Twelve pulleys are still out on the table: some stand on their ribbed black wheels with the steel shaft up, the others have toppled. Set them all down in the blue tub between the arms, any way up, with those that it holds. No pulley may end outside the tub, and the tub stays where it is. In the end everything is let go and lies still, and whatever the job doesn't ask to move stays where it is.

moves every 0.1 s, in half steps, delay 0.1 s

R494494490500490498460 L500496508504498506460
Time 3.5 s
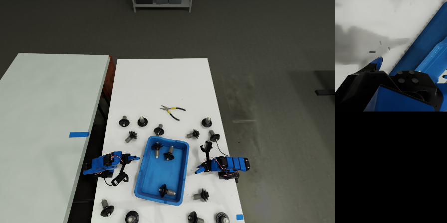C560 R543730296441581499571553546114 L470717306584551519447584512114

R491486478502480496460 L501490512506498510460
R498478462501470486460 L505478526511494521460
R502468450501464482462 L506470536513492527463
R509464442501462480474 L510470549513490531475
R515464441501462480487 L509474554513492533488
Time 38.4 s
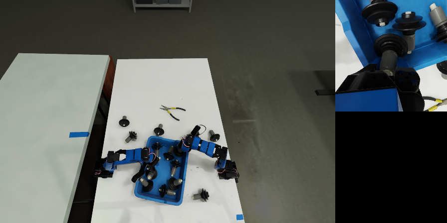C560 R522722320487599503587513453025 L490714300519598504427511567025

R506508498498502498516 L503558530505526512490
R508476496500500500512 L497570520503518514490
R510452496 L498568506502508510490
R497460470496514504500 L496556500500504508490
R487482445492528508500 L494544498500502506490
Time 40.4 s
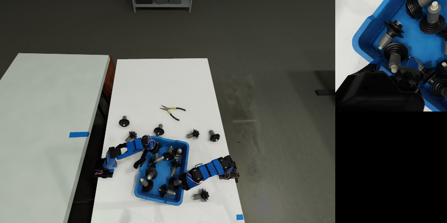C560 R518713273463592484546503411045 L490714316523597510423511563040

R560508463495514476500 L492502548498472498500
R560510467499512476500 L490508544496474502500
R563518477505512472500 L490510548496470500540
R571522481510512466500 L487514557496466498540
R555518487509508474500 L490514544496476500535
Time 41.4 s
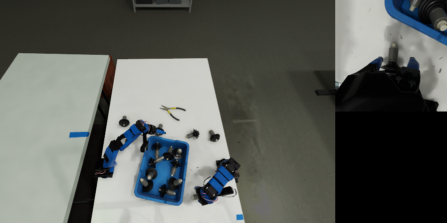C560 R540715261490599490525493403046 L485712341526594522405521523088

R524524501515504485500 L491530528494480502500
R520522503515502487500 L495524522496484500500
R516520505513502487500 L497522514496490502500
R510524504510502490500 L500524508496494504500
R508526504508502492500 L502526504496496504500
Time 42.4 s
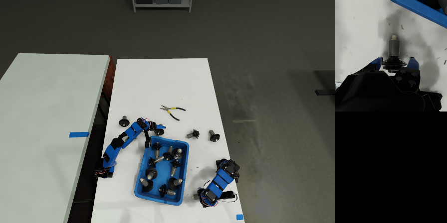C560 R544721261498600497521498402046 L484719348525594524403523509088

R508514504506502494500 L498516498496498504500
R506512502506502494500 L498516498496498504500
R506512504506500494500 L498516498496498504500
R506512504506500494500 L498516498496498504500
R506512504506500494500 L498516498496498504500
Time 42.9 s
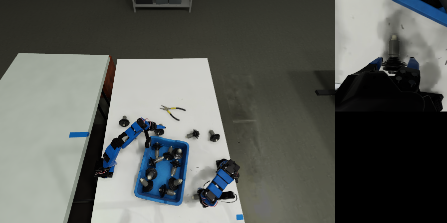C560 R545722261498600498521498402046 L484719348524594524403523508088

R506510502504500496500 L498512498496498504500
R504506502 L498508498
L498506498
hold
hold
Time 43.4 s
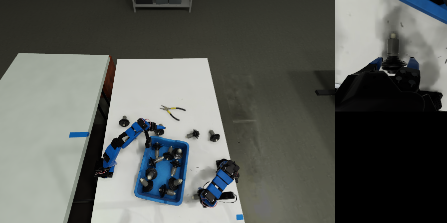C560 R545723261500600500521500402046 L484720348523594523403522507088

R500524500 L504530502498500504500
R500548500 L512556507496500504500
R504552504 L510562504494500506500
R504544504 L510546504
R502536502 L512522505500502500500
R502528502 L508512502
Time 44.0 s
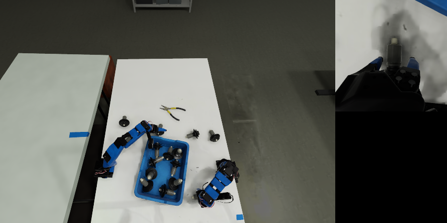C560 R545733261500600499521499402046 L485732349519596520402518506088

R500514508502504498463 L512502499504504496460
R497504514502506498463 L516496497508506492460
R497500512500506500475 L512496497504504494460
R500498504500502500485 L502500496500502500474
R500476504500500500485 L502482498502502498474
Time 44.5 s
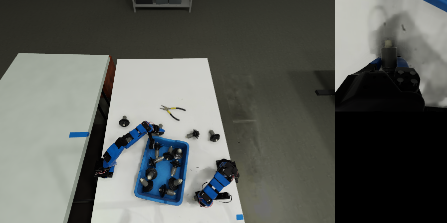C560 R545737262500600500519500402025 L488733350523595523403522508062

R500454504500500500485 L502466498502502498474
R484440493492492508490 L500428490504498492490
R465432480481484519490 L501392486511494482490
R463446486481482519490 L507388476511494478490
R468462491485486517490 L508420464505496484490
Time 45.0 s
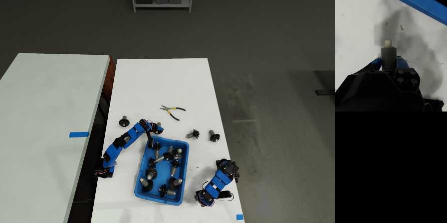C560 R544728262499600498525499403025 L486721348524594524403524503062

R474470493487488515490 L508450462500500490490
R478474495489490514490 L510452466502502490490
R480476495491492512490 L507456476502500490490
R478474495491492514490 L509468486504502490490
R478472497491492514490 L508476494506504490490
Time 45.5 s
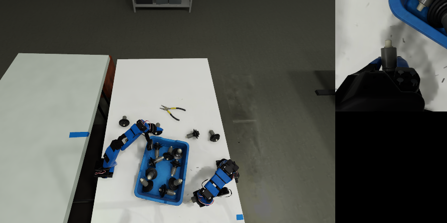C560 R539724260491599491534495406025 L486713341526594522404527498062

R480474499491492512490 L508482494506504492490
R482476497493492512490 L508482496506504492490
R482476497493494512490 L508480496506502492490
R482478499493494512490 L508480496506502492490
R484478499493492512490 L506484496504502494490
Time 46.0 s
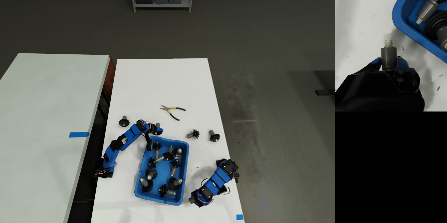C560 R535721259486598487539493408025 L486712341526594522404527499062

R488480499496494510490 L504488498
R490484500496498508490 L502494498
R492486500496500506490
R494488502496498506490
R494488502496498506490
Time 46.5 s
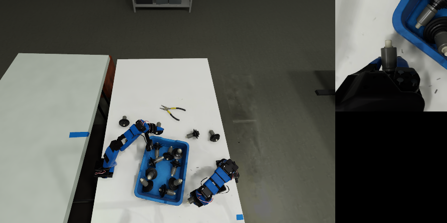C560 R534720259484598485542493409025 L487710341530592525405531500062

R496488502
R496490500
R496492500
R498496500
hold
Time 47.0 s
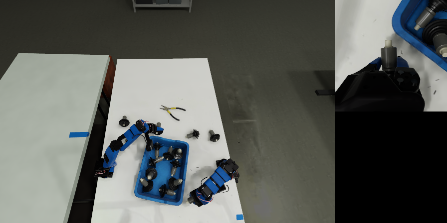C560 R534719259482597484543493410025 L487710341529592524405530500062

hold
hold
hold
R498498500 L507498482496500500490
L514496463492500500490
R498498498500498502490 L517496443490500498490
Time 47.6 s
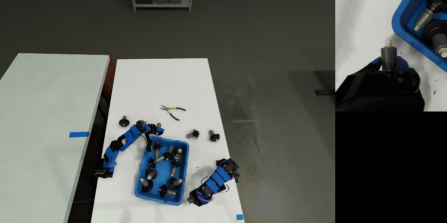C560 R533718259481597484543493410025 L488710339529593523405530499062

R498500500 L517492435490500498490
R498498500 L519494433490500498490
L510498458494500500490
R496498498498498502490 L506498456494500500490
R496498498498498502490 L507498440490496500490
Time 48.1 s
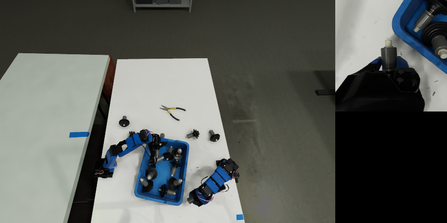C560 R533718259481597483544493410025 L492709324530594515405531496062

R496496500498498504490 L511498426490502498490
R496498500 L506498454494500498490
R496498500500498502490 L504500456494498498490
R494496500498496504490 L503500440490498496490
R494496500498496506490 L501502426490502496490
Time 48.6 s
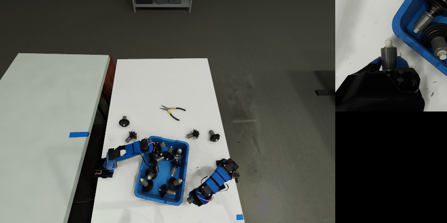C560 R533718259481597483546494411025 L493709309530595508405531491062

R496496498 L500502452494500498490
R496496498498498504490 L498504454492500498490
R492496500498496504490 L497506442490498496490
R492494500498494506490 L493506428488500495490
R492494498498496506490 L494504454492500498490
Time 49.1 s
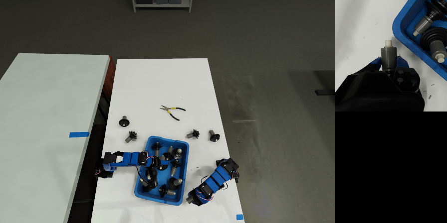C560 R532717259479596482549494413025 L493711292532595501406532487062

R492494498498496506490 L492508458492500496490
R490492498496496508490 L489514445488498493490
R488490497496496510490 L483518431486502495490
R490492498498496508490 L488512455490502498490
R490492500498496508490 L488516461490500496490
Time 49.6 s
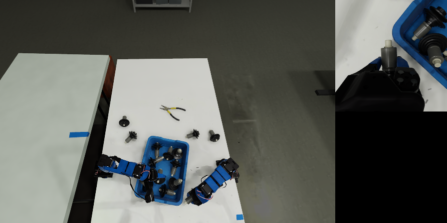C560 R530716259476595480552495415025 L490714278535593492407534484062

R486490499498494510490 L484524449484498493490
R486490499498494510490 L480526449488502497490
R482488501497492512490 L487532469490500498490
R480486503499490514490 L493540482492498496490
R476482507499488514490 L494540490
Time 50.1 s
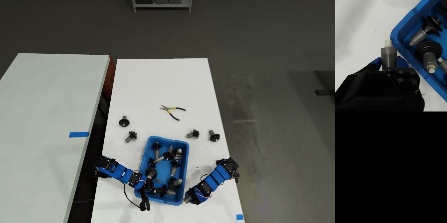C560 R528715259472593478559499419025 L487721268539590483409536479062

R474480507501488514490 L498530498
R473482511503488512490 L500520500500500500521
R473490515508486510490 L494514502502502502521
R471494519512486507490 L486480503502502502517
R469496521514486505490 L476452507
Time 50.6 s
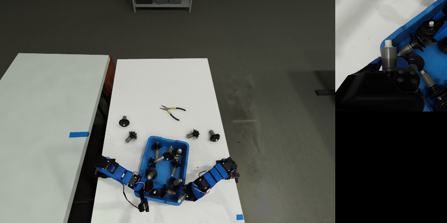C560 R521710262463590476569509428025 L486724267541589481410537479079

R471498521512488503490 L493452528506500502500
R477500521512490501490 L516462547514498503500
R479502519510488500490 L527466557516496503500
R479504519510488500490 L529478567516492505500
R479506521510490500490 L525494573516492509500
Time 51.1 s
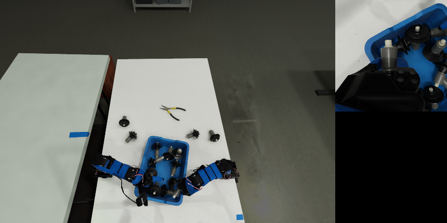C560 R514709267463591481577518438025 L487711275543589487410540481081

R479508521510490500490 L525498575516494509500
R485506515506494498490 L516502551510496506500
R485510517508494498490 L510508553510494508500
R481516521510488498490 L509508568513496513500
R479518527512488499490 L512508581513494513500
